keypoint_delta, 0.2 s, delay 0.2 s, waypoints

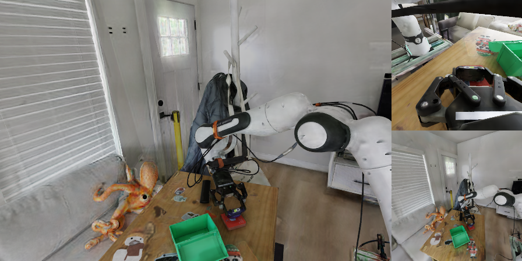R 110 561 621, 24 45 -86, -96 1 -27, 68. Camera 597, -2 36 93, 100 6 0

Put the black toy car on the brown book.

R498502501463501488530500508
